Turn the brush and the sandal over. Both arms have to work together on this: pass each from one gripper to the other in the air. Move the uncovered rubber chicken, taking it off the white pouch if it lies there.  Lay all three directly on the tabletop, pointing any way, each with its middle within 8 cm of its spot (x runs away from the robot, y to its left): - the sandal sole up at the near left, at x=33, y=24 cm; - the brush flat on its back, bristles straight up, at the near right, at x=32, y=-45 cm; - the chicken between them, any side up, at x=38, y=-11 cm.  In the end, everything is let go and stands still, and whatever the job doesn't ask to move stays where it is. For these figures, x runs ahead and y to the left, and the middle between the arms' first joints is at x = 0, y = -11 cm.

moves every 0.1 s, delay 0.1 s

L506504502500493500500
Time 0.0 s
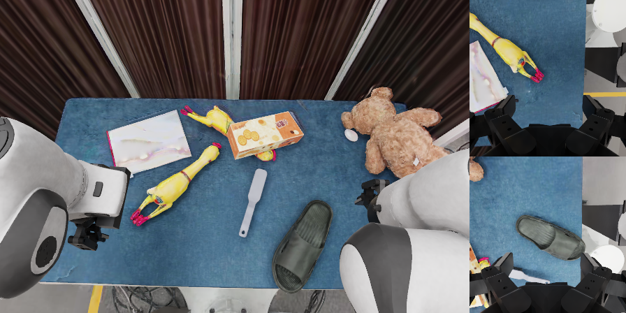C568 R564650274500600501493501400085e557567154 L439649280499600500493500400085e432566162

L511507504500485500500
L521514509500485500500
L527518512500487500500
L525517511500489500500
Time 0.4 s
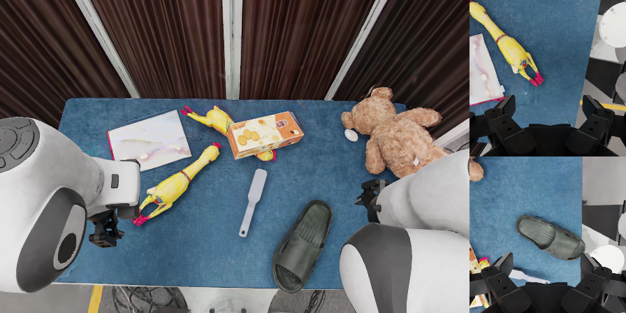C568 R564650274500600501493501400085e557567154 L444653282499600500512500401085e434565165

L525516510500490500500
L526515510500489500500
L530518512500489500500
L530518513500489500500
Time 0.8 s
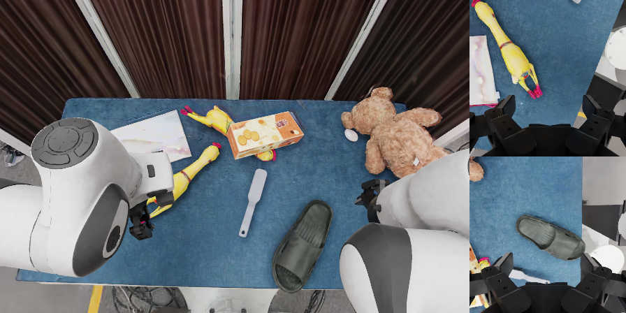C568 R564650274500600501493501400085e557567154 L455660286499600500528500404085e436562173

L529518512500488500500
L528517511500489500500
L529518512500489500500
L528518513500488499500
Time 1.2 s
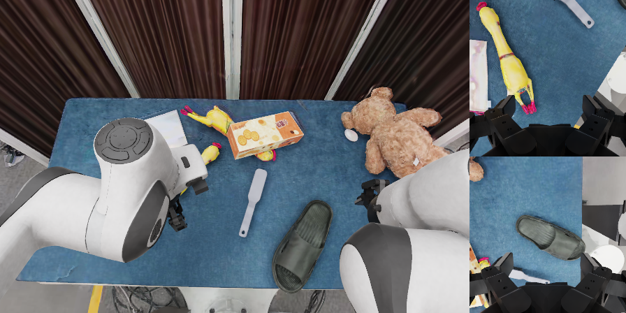C568 R564650274500600501493501400085e557567154 L468667290499600500544500410085e439559183

L529518513500489500500
L529518512500489500500
L529517512500489500500
L527517512500489500500
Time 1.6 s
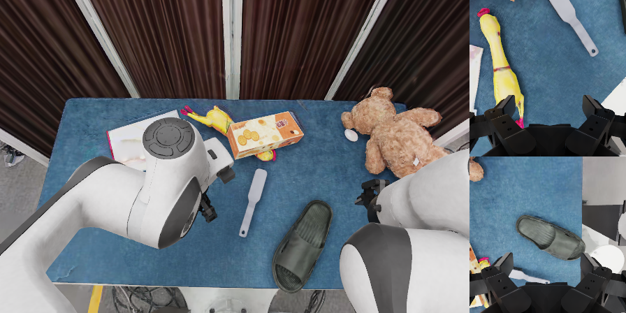C568 R564650274500600501493501400085e557567154 L479674294500600499558500418085e442558194

L527518513500489501500
L528518513501489501500
L528518513501489500500
L527518512500489500500
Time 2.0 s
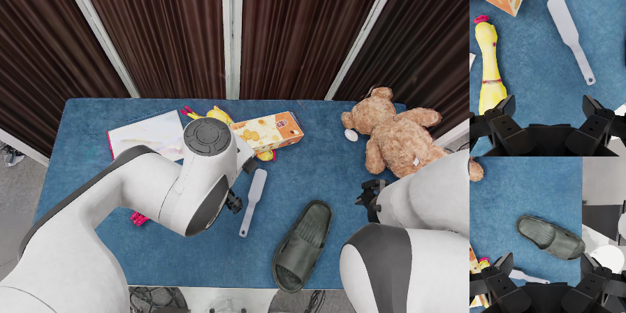C568 R564650274500600501493501400085e557567154 L492683299500600500572500431085e444560209

L527519512500489500500
L529519513500489500500
L528521511500489500500
L525523511500490501500
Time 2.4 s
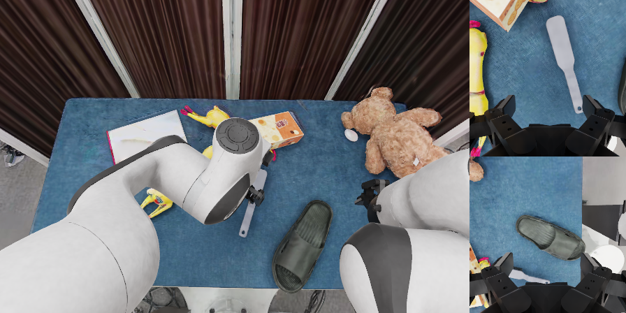C568 R564650274500600501493501400085e557567154 L504691303500600500583500444085e446563223

L523523510500491501500
L515515508500494500500
L510512506500494500500
L506513505501493500500
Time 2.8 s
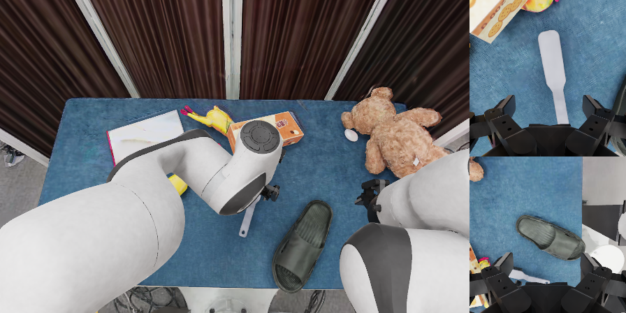C568 R564650274500600501493501400085e557567154 L512698306500600499588499453085e448568233

L509516504501494500500
L508514503500495500500
L505509504500496501500
L504506503
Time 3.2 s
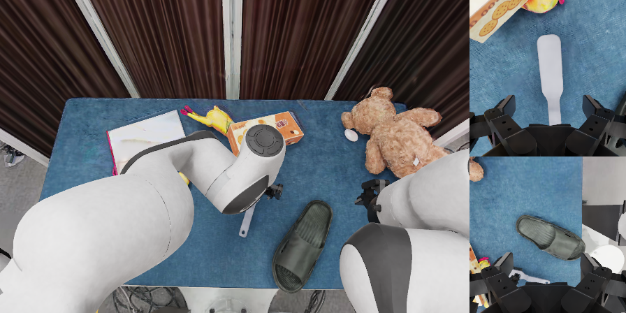C568 R564650274500600501493501400085e557567154 L514704307500600500593500463085e450571238

L504507502500498500500
L503505502
L502506502500497500500
L502507501500496501500
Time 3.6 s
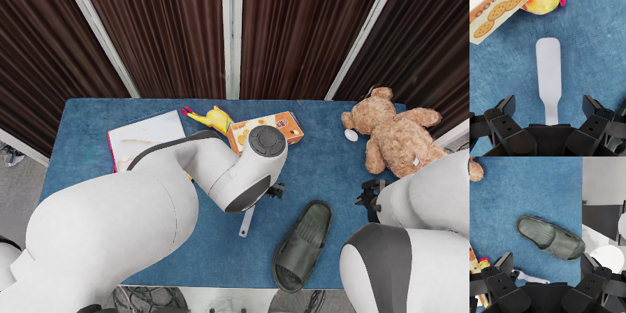C568 R564650274500600501493501400085e557567154 L516706308500600500594500465085e451572240

L502508501500496500500
L501505502
L500502501
hold
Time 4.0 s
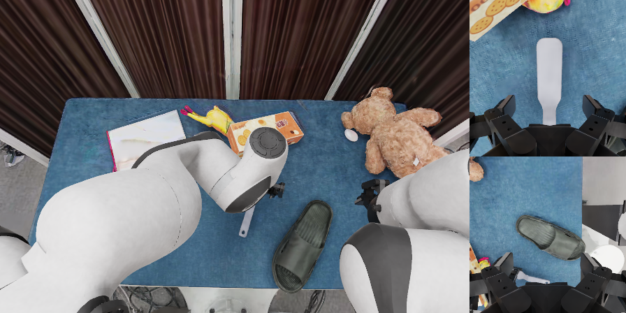C568 R564650274500600501493501400085e557567154 L516708308500600500595500470085e452573241

hold
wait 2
R498501501501506505500 L501507501500500500476
R496501502503512509500 L501513501500500500476
R494503505504513511476 L501521502500500500480
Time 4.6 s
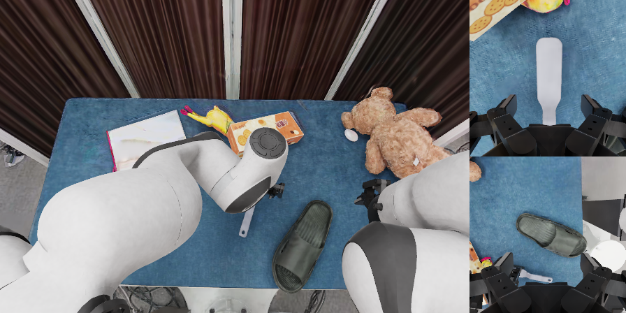C568 R563650274498600502489502401085e557567154 L516709308500600500595500470081e452574241

R491505506503513511476 L501524502501500500489
R487506508502513511480 L501518502
R488506509501513511490 L501512501
R487506509501513512500 L500504502500499501460
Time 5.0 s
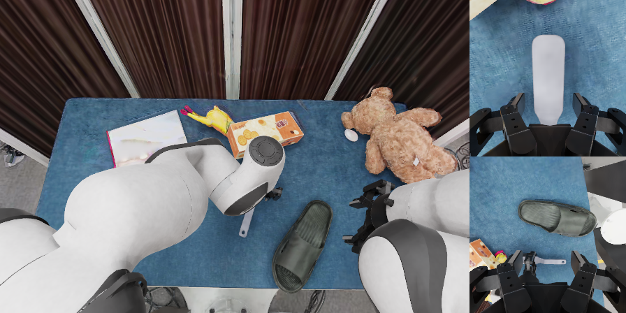C568 R559652277481598509466502406062e557567154 L516718308501600500595499469061e454578246

R488506509500513512500 L500502502500499501460
R488506509500512512500 L500501501500500501460
R487505509500512512500 L500501500500500500460
R487505510499512513500 L499501500500500500461
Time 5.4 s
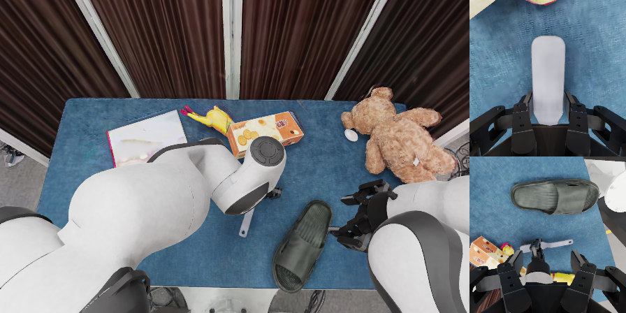C568 R554654280466593515449495414062e559566156 L517718308500600500595500470037e455578247

R488506509498512513500 L499501500500500500465
R488506510498512513500 L499492500500500500465
R487506509498511513500 L499484500500500500465
R488505507498509511500 L500471500499500499490
